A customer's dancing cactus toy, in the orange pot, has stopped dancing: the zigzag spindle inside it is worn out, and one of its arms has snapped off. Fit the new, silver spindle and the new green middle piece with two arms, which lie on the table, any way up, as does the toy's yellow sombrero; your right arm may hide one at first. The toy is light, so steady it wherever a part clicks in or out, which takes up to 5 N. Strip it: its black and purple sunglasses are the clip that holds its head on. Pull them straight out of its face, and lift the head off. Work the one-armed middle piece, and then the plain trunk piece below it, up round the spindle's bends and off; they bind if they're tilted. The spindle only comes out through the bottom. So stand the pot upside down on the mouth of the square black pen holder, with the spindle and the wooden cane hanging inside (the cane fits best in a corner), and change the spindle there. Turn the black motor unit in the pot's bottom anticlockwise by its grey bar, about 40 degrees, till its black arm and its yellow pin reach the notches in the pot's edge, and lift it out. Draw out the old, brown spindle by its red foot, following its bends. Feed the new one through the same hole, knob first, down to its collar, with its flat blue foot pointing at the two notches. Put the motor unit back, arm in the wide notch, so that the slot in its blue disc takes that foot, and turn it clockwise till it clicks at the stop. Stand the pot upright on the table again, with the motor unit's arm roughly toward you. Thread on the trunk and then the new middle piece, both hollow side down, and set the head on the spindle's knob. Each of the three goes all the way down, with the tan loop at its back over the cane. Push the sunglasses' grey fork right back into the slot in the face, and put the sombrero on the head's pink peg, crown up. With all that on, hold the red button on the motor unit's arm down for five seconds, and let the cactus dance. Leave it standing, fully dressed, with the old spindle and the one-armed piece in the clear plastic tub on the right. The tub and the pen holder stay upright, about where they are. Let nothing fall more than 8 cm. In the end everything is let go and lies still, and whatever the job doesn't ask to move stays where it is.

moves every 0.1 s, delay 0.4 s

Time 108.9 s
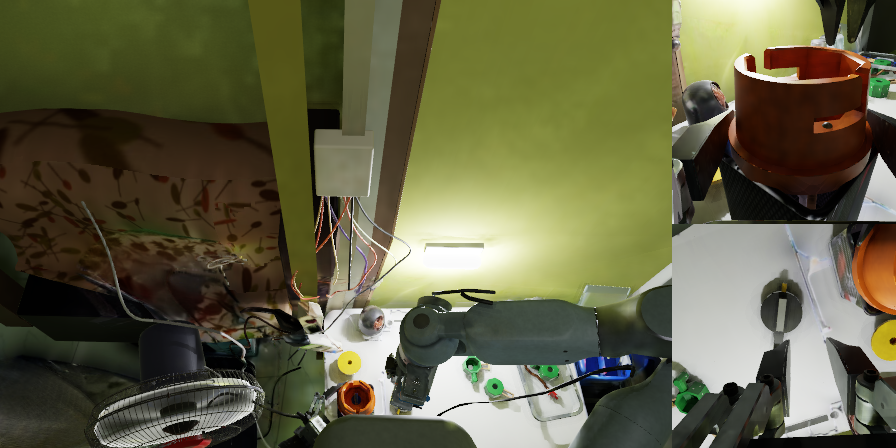C560 R534793318495600499404495529026e619681311 L513797317575506566566502425082e428754189

R506516501497505500500
R505513500497504500500
R504511500497503500500
R503509501
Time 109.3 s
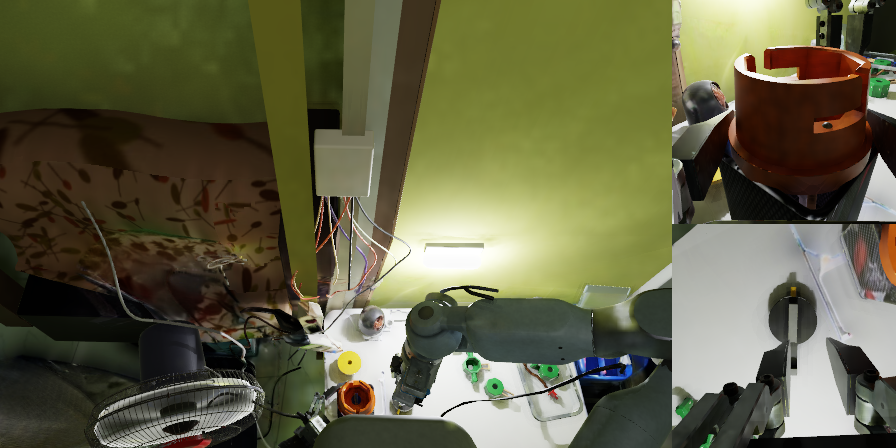C560 R537802319494600492408497538026e621687311 L513797317575506566566502425082e428754189

R503507500499502500500
R503507500498502500500
R503507501498502500500
R503507501499502500500e498499501
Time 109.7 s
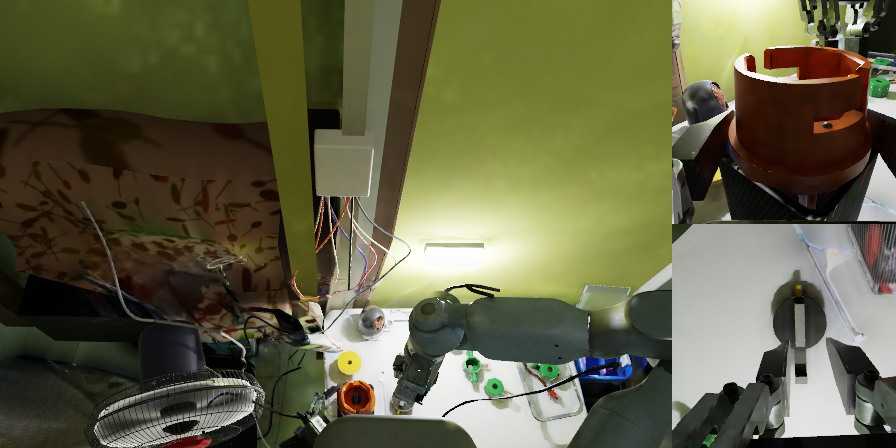C560 R539807319493599490409498542026e621690311 L513797317575506566566502425082e428754189

R502504500
R502501500
hold
hold
